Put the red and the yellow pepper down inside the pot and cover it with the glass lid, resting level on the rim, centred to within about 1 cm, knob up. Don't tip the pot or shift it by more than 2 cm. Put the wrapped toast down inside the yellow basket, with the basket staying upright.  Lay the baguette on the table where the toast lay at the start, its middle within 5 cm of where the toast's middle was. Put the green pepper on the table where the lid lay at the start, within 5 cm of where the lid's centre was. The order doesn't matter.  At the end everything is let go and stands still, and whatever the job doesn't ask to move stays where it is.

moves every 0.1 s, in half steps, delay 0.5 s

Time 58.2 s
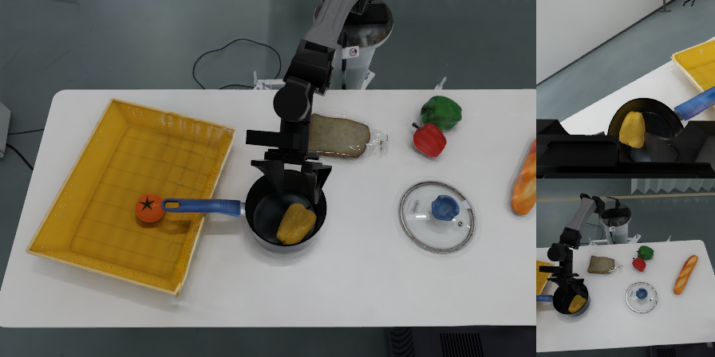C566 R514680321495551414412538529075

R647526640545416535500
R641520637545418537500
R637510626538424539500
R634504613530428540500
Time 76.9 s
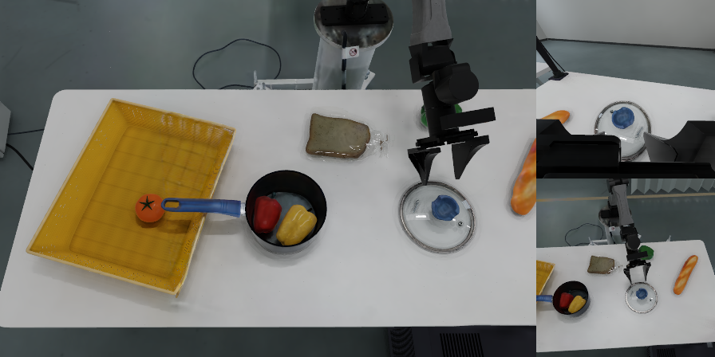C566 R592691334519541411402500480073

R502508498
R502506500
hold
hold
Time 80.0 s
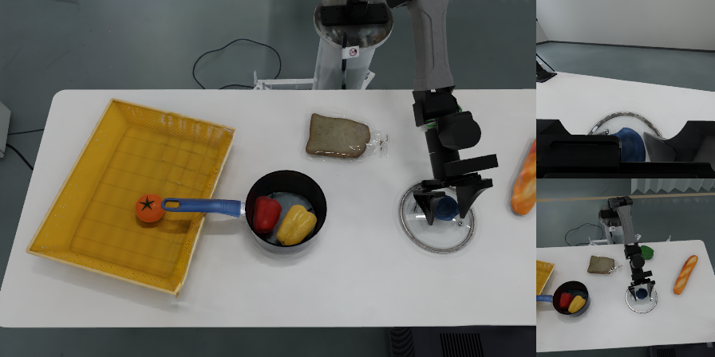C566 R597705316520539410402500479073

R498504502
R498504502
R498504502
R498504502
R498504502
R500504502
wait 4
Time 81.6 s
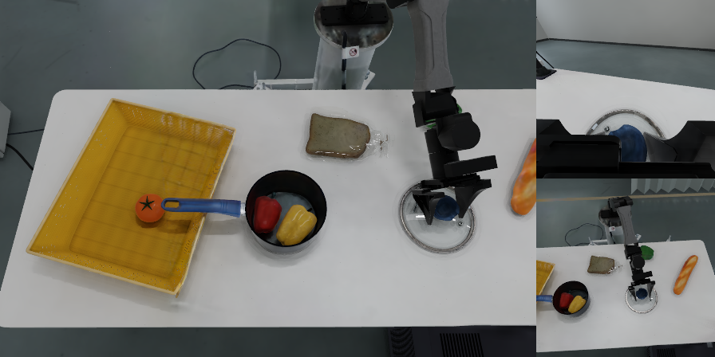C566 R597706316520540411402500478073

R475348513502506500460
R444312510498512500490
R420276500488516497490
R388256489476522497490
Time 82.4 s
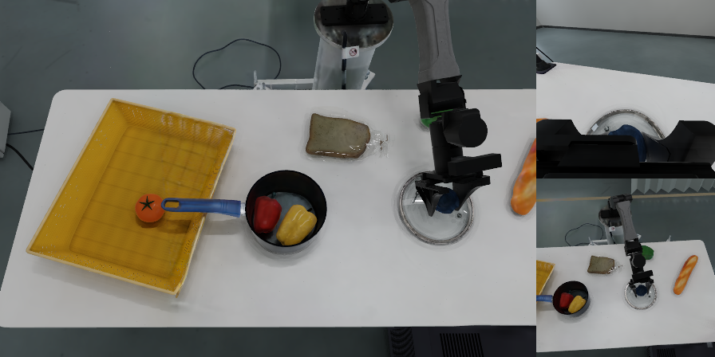C566 R596703321518551416402500479057

R352350501482528500490
R351340499475528501490
R348330494467528501490
R344342493462528504490
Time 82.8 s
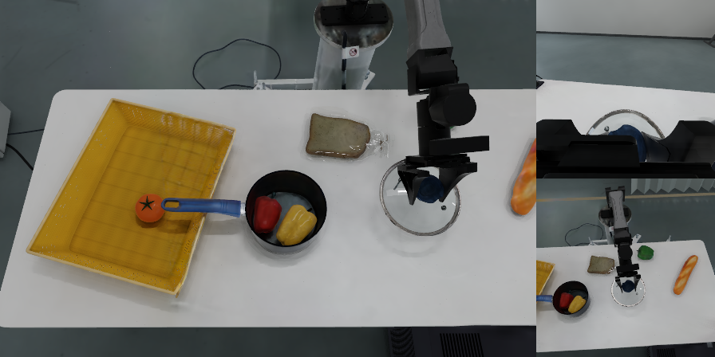C566 R576683319508549413400500491057

R341362497464526504490
R340394500468524505490
R338404498470522505490
R360438495474520506490
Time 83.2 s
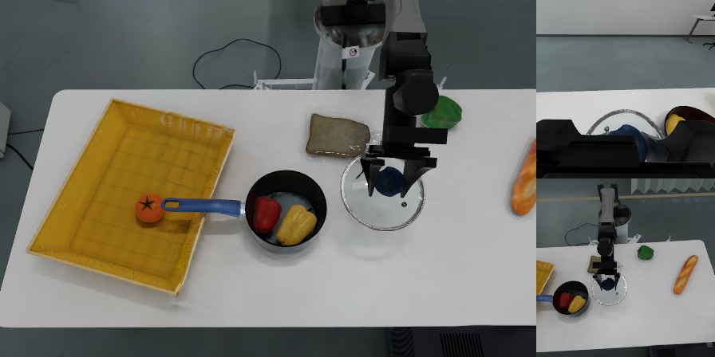C566 R553674319495549413400500506057

R383468492478516507490
R426490493487510505490
R459500493491506502490
R485492486491502502490
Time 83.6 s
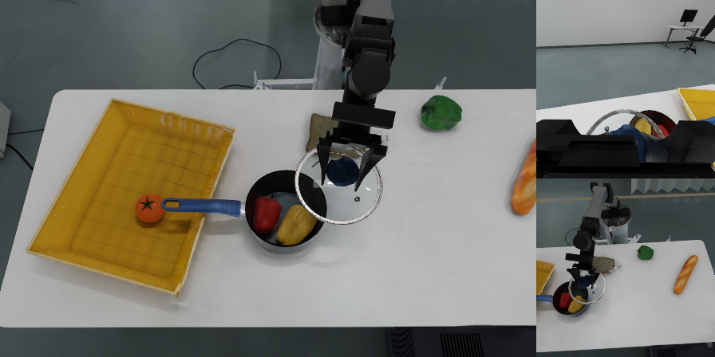C566 R528666320481543412402500521057

R493480486491502502490
R493460486487502503490
R492446488485502505490
R494434488483500504490
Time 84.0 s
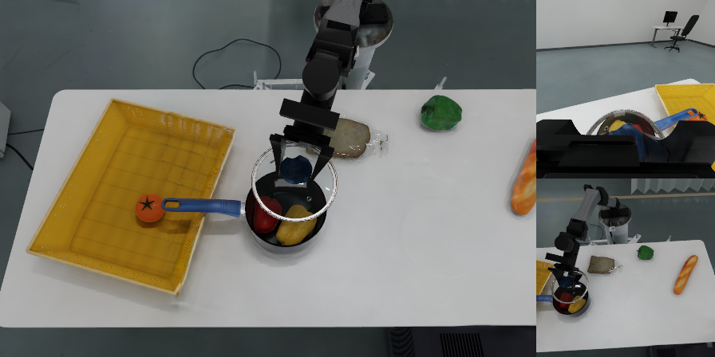C566 R509671322472543414405499531057

R495430487481500504490
R495430487481500504490
R492430488480502506490
R492430488482502506490
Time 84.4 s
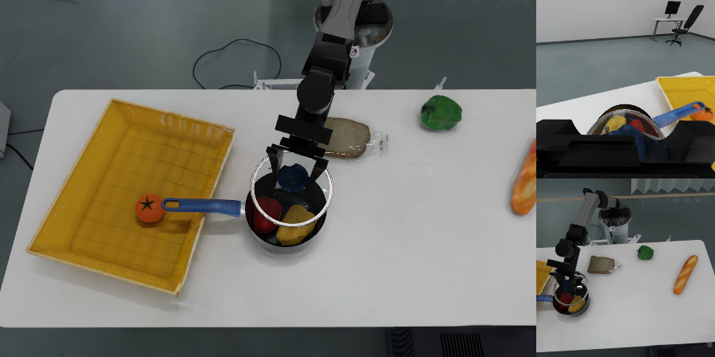C566 R508678322472548417405499531057

R492432488482500506490
R494436488483500504490
R495450493487500503490
R498466500493500503490
R499476504
R499480504
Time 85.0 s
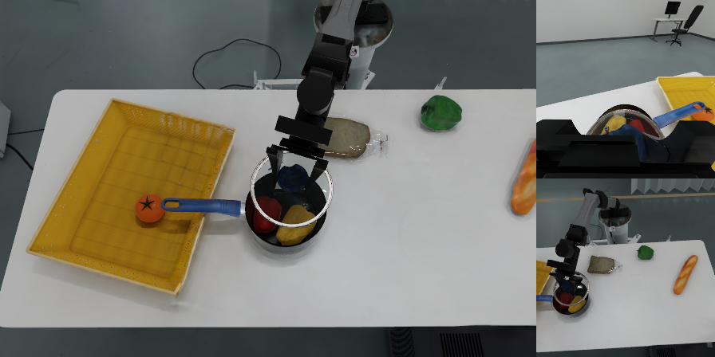C566 R508676321472546416405499531057

R501482504
R501484504
R501490504
hold
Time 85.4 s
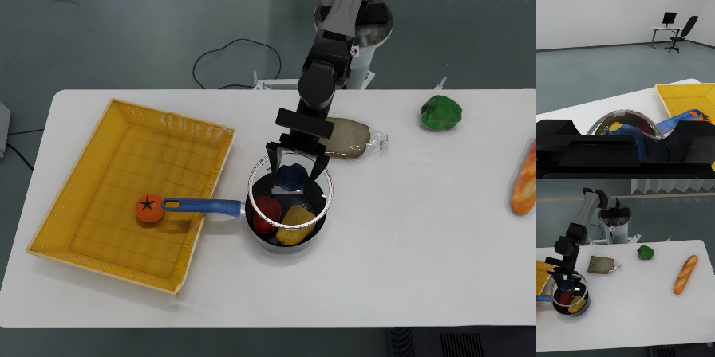C566 R508672320471542414405499531057

R502508502
R500514502
R500514502
R500514502
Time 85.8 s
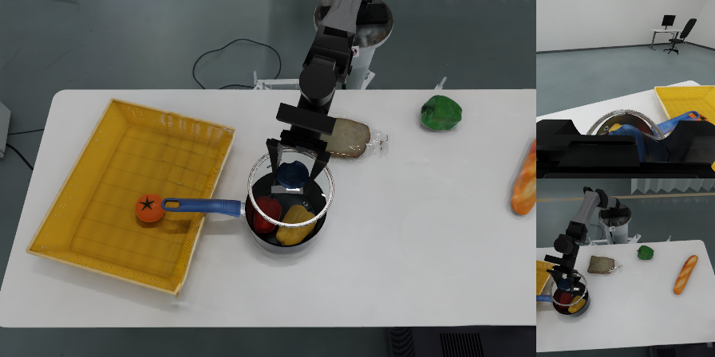C566 R508670320471540413405499531057

R502514500
R502514500
R500512502
R500512502
R500510500
R500510500
R500510500
R496514483494500501490
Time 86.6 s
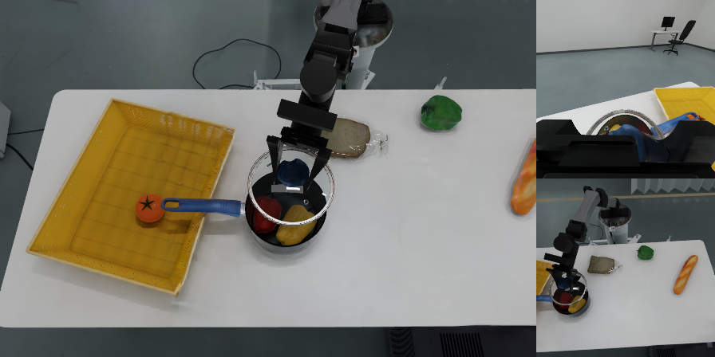C566 R508668320471540413405499531057

R491520467487500503490
R489536460489500504490
R487560458493500503490
R490580465
R492586472
R494574480502500498490
R496560483
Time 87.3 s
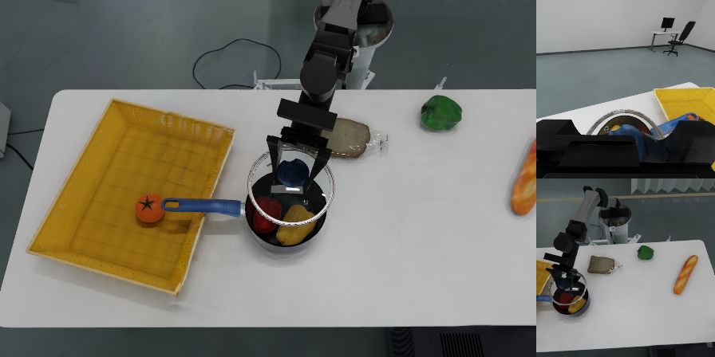C566 R507667319471537412405499531057

R495556485500500498490
R496564489504500499490
R496570491507500497490
R496572491507500497490
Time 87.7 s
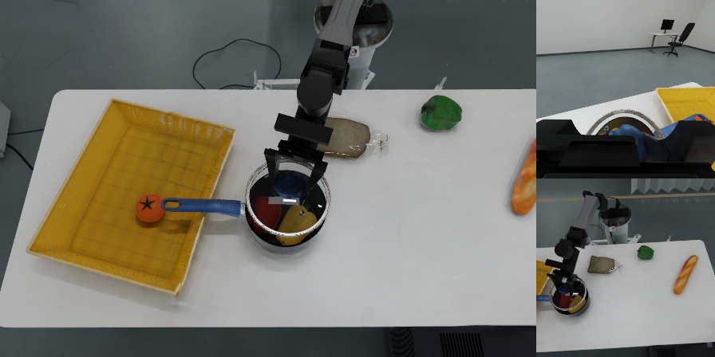C566 R506674316471537412405499531057

R498570491507500497490
R498568491507500497490
R498560491
R498556491
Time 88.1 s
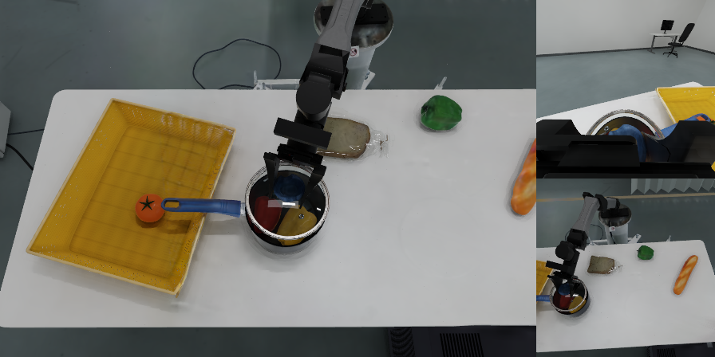C566 R506676315471537412405499531057

R498552491
R497548493
R497546493
R497546493
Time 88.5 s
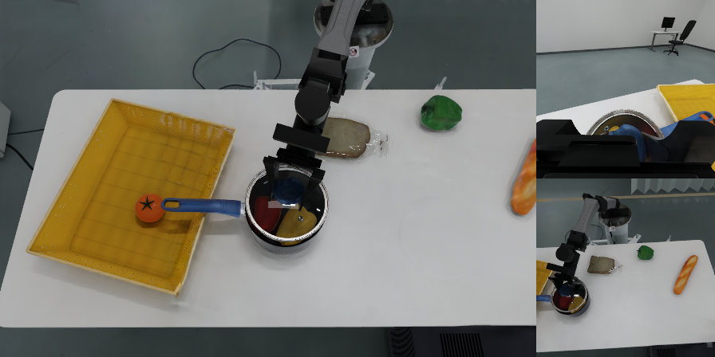C566 R506679315471538412405499531057

R497544493
R498536498
R500518500
hold
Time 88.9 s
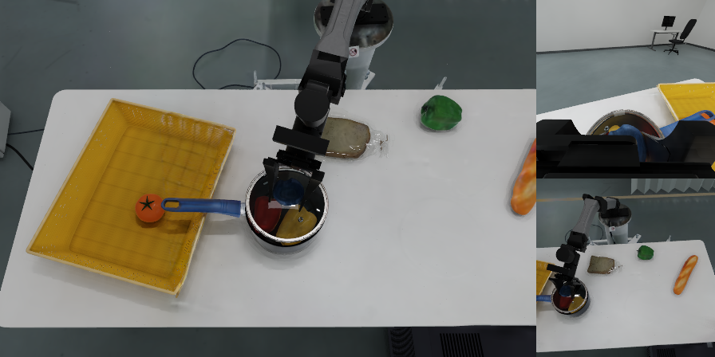C566 R506680315471539413405499531057

hold
hold
R502490502500500500518
R502480502498500502518
